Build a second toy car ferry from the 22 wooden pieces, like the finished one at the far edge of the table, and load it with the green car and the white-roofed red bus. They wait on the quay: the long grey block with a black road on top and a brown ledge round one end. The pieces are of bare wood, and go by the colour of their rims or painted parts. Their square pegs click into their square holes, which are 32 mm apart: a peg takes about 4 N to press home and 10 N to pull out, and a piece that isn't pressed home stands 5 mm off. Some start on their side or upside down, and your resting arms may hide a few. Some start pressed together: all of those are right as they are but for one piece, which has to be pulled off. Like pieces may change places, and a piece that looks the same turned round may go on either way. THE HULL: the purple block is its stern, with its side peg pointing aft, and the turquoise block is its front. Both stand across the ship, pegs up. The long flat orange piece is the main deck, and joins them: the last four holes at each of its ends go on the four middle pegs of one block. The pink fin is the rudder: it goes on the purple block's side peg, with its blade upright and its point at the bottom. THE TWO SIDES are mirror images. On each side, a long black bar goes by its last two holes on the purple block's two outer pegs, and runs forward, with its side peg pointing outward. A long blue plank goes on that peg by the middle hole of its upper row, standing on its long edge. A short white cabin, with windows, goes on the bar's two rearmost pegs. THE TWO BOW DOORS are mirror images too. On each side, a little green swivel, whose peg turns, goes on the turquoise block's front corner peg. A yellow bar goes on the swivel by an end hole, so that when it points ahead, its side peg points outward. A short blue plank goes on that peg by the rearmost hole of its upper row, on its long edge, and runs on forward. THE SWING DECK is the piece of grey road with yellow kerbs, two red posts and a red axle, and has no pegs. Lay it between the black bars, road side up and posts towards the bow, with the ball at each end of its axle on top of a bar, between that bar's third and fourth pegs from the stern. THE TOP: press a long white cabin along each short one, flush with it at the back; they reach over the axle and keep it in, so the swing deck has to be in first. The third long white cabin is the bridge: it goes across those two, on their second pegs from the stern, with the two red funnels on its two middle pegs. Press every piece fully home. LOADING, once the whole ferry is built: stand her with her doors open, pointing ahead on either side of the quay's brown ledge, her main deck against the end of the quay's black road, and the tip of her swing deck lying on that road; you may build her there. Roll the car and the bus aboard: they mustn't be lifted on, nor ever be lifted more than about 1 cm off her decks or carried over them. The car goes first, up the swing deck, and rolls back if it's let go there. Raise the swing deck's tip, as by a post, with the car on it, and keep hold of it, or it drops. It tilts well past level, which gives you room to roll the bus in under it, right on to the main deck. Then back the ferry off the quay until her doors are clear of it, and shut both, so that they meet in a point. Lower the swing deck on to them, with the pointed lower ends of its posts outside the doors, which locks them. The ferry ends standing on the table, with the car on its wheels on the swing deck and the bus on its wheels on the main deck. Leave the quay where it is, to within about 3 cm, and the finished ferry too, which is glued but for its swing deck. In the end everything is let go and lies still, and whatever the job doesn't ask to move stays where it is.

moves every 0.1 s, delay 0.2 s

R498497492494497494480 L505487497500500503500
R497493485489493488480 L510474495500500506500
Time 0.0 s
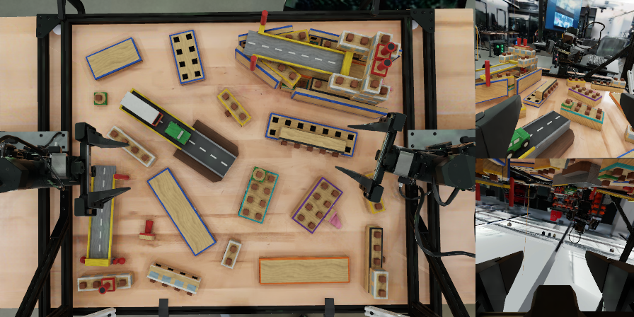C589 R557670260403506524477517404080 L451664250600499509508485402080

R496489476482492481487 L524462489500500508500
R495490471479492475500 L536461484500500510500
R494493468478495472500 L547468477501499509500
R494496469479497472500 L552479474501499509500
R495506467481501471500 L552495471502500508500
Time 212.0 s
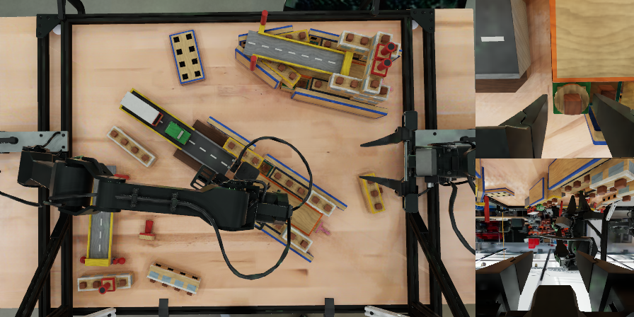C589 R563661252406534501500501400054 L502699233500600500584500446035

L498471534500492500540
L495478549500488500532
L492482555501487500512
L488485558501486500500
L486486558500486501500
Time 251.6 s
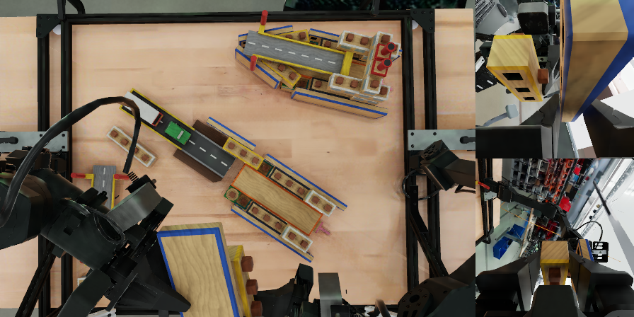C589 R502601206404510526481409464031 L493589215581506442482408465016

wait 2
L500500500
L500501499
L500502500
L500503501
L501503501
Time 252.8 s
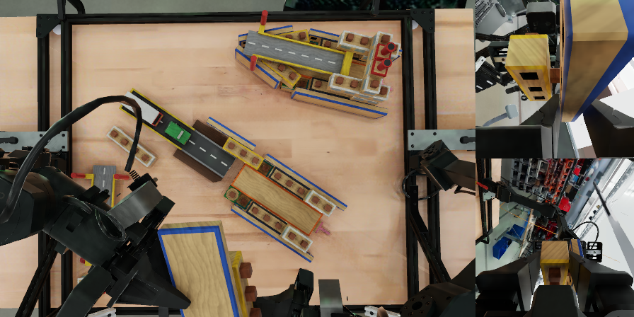C589 R502600206404510526481409464031 L493591215581506442482408465016

R501494498499499502490 L506512504500498503490
R502494498 L507514504501498504490
R502494499499498502490 L508514505501498505490
R503490499499498503490 L509516505500497505490
R502494499 L507513504500497504490
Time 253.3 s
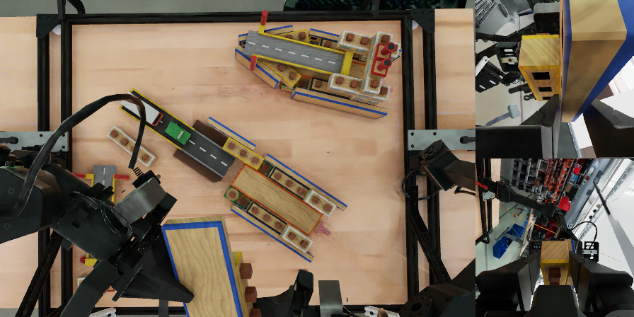C589 R502600206404510526481409464031 L493592216581506442482408465016

R502493498 L507512503500498503490
R501498500499500500490 L501501501500500500490
R500501501500501499490 L496492498500502497490
R499505501 L494490497500503497490
R498506502501502499490 L494491496499503497490
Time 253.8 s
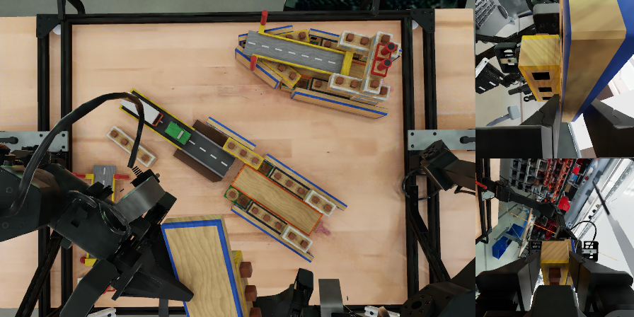C589 R502600206404510526481409464031 L493592216581506442482408465016

R499504501 L495492497499502497490
R499502501 L497496498
R499502501 L497495499
R499502501 L497496499
R500502501 L497495499
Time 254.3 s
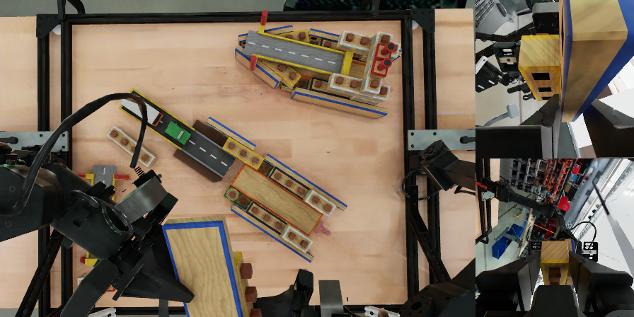C589 R502600206404509526481409464031 L493592216581505441481408465016

R499503500 L497495498
R499503500 L498496499
R499503500 L498497499
R499504501 L499498500
R499503500 L498498500
R499504500 L498498499
R499503500 L499497500
R499503501 L499498500
R499503500 L498498500
R499504501
R500503501
R499503500 L502503501500499502490
R499503500 L504507502501498503490
R500502501 L503506502501498502515
R499503500 L503504501500499501515
L502504501500499501512
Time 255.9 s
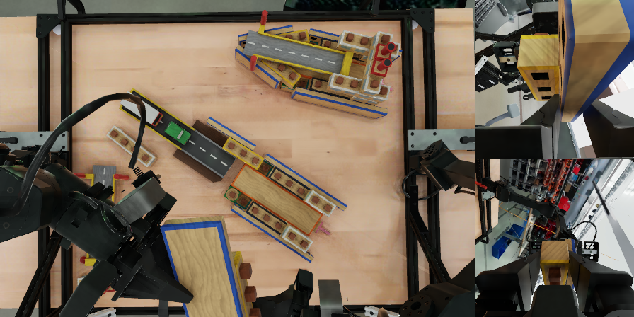C589 R502601206404509527481409464031 L493592216581506442482408465017

L503505501
L503505502
L503505501
L503505501
L491503509
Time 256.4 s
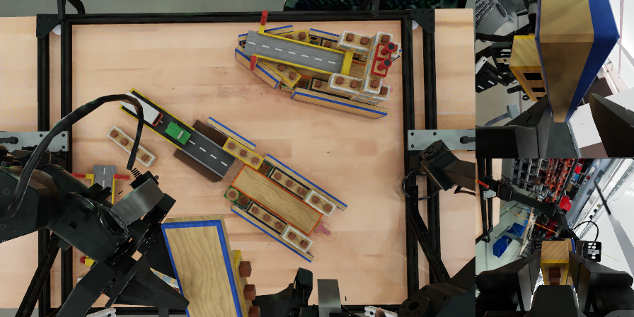C589 R501602206404510527480409463031 L493592216581505441481408465030

L480501517
R501497500499499501490 L481514517499497507540
R502494499 L488530513499494514540
R502495499 L497549506500489521538
R501497501 L502559501501486524518
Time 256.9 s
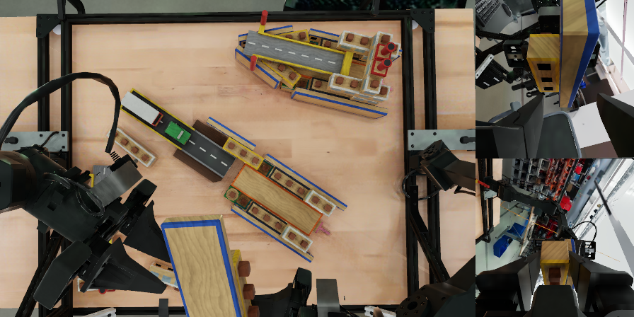C589 R501601206404510527480409464031 L486597221582512445491407465061

L503564497503486524507
L503564497504487523500
L502563496507487522500
L501564496509487521500
R494511500504498496490 L498565496511487519500
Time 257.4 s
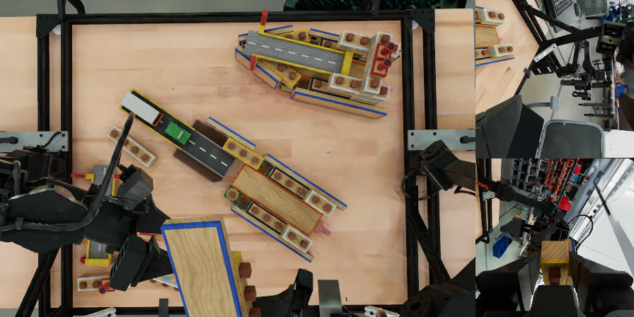C589 R502601206404510527481409464031 L486627220581548465535414463079

R487522501508497491490 L496564495512488518500
R480540505514496484490 L493563496515488517500
R477552508518495479490 L491562498518488516500
R479558511517494477490 L485561500523488513500
R481560513516493476490 L480560501527489511500
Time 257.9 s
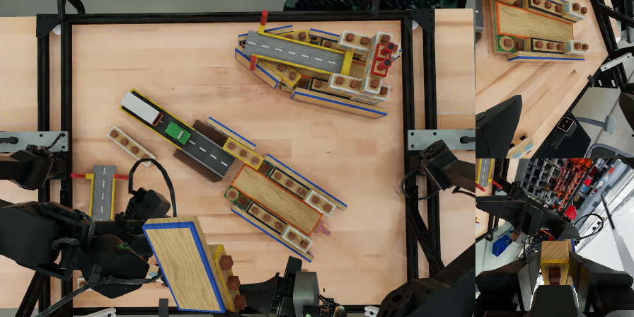C589 R495615208406524524467421448031 L483659218566575496566440456079

R486560516514493475490 L476553503533492506500
R490562518513493474490 L474546505536494503500
R496561520511493474490 L480533502537498497500
R500560522510493474490 L487524498536502493500
R506560523507493473490 L505517485532506491500
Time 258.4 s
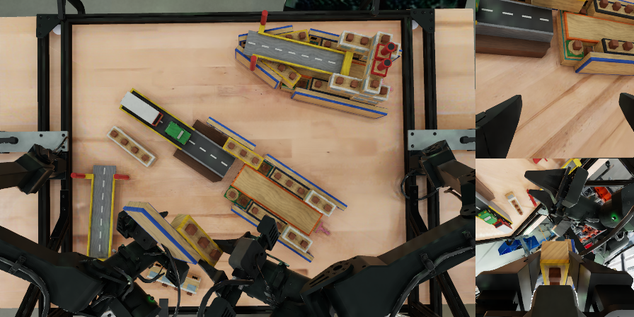C589 R490646217421557523447456427031 L472683219557568546577475441079

R510559524506493472490 L519515477529507490500
R516559524503493471490 L524513477520506493500
R519556525502493471490 L521511482513504495500
R518547519500495477490 L512506491506502498500
R515540514499497483490 L503502498
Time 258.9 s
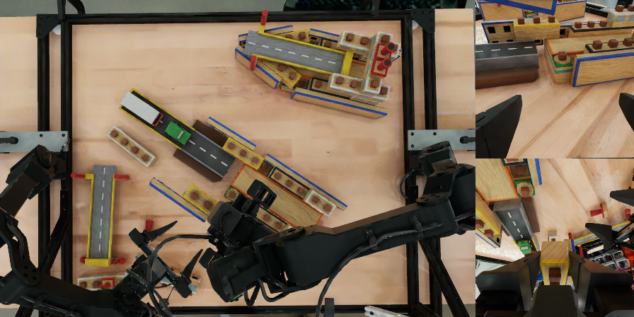C589 R496675230454586522443491418031 L479690210569537562568495427079

R508532506499499491490
R503529502500500496490
R500516501
R500505499
hold
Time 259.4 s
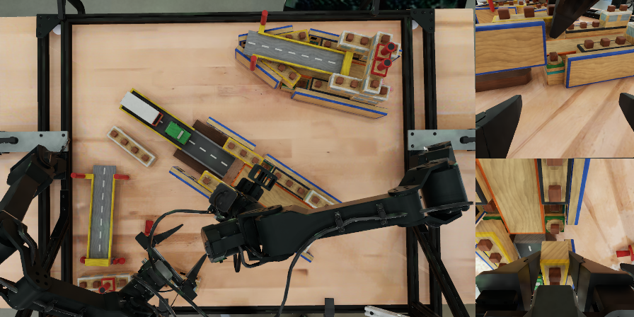C589 R500690233468593521445500417031 L480691209570535562567496426079

hold
R500501500
R500504500501500501490
R500506499
R500507500
R499506500
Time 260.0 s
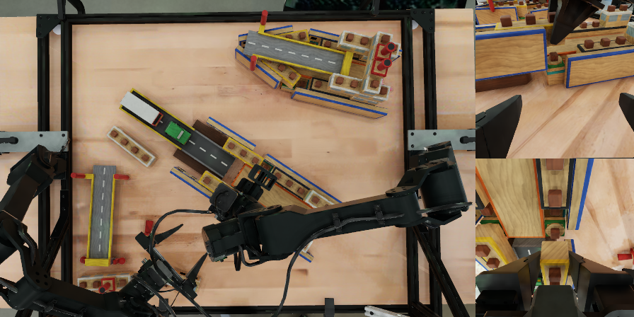C589 R500692233467592522445500417031 L480691209570535562567496426079

R500507500
R500507500
R500508500
R500508499
R500508500
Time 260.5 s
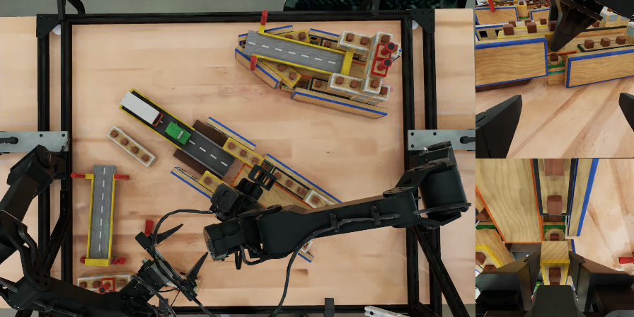C589 R500695233467592522445500417031 L480691209570535562567497426079

R500507499
R500507499
R501506500
R501505500500500499490
R501506499
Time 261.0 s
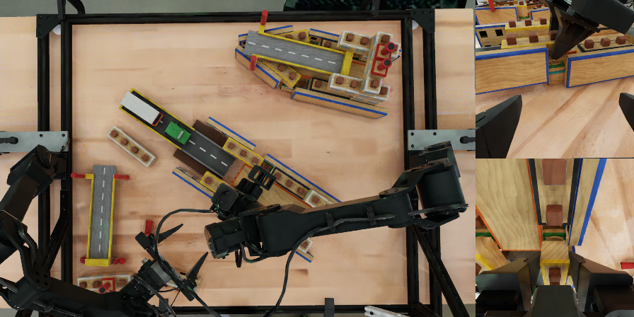C589 R501698233467592522445500416031 L480691209570535562567497426079

R501506500
R502506500500500498490
R502507499
R502506499
R502506500
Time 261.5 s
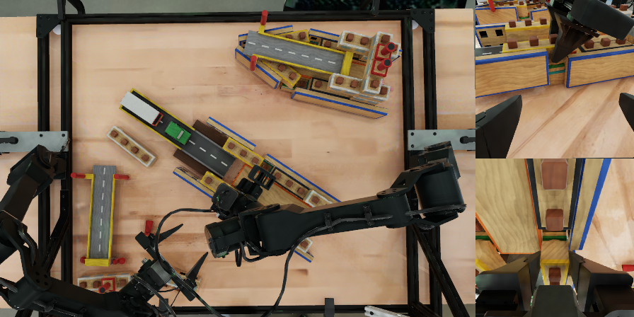C589 R501699233468592522445500417031 L480691209570535562567497426079

R502507500500499498490
R503509499499499497490
R504509499499499497490
R504510500500500497490
R504511500500500497490
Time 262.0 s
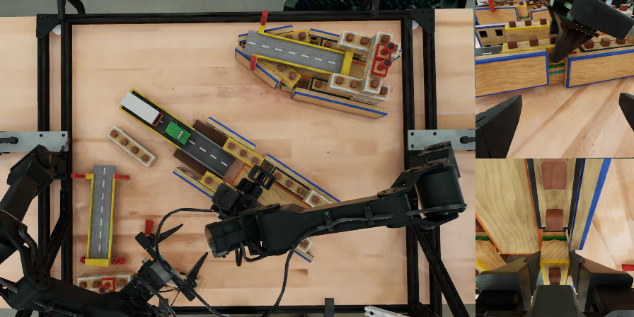C589 R501699233467592521445500416031 L480691209570535562567497426079

R500500500500500500490
R500500500
R501504499
R502504500
R501503500 L495500507493497504500
R500501501501500500490 L489501515485493508500
R500501500500500500514 L479500522477490512500
R501502500500500499509 L472499524472488514500
R505490497500500499508 L465501520469488515500
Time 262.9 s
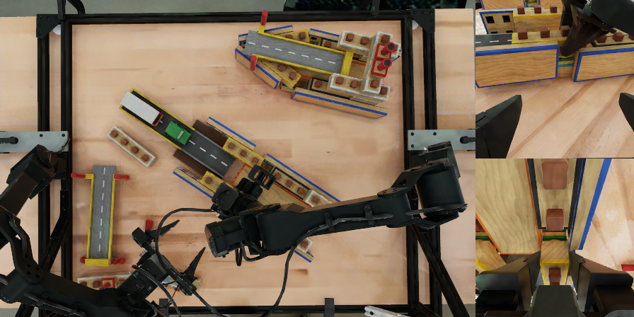C589 R501699233467592521445500416032 L476691214561552560574490433079

R509478494 L461502516469488515500
R513463498499498502500 L457503510469488515500
R517456503499497504500 L455504507469487515500
R521453510498495507500 L454506501469488515500
R524452513498493508500 L453508498469488515500
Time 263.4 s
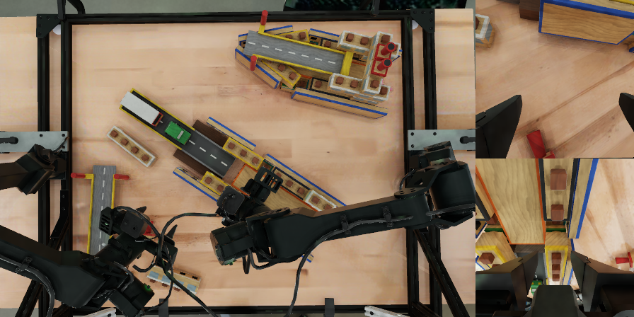C589 R505686233465592520447498415041 L456691221532590531590481461079

R529453516499492509500 L452508492468489515500
R531454516499492510500 L452508488468489515500
R536458516500492511500 L454506485469490515500
R538460516501491512500 L455504484469491515500
R543466515502491513500 L465502487475493512500
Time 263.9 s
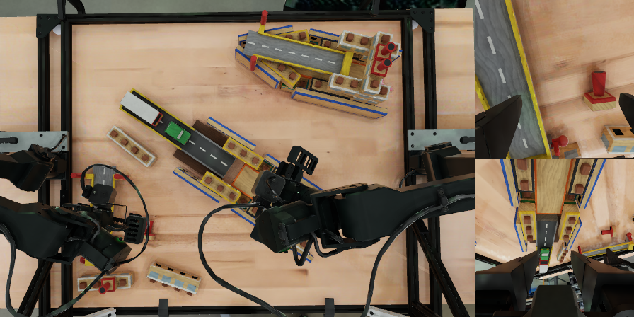C589 R519662241448585511459487410041 L432695217506598481599491489079

R547470515502491513500 L474500489481495508500
R549481513504490514500 L488499494491498503500
R549489513505490515500 L496500498497499501500
R548502510507490517500
R548510509509491518500
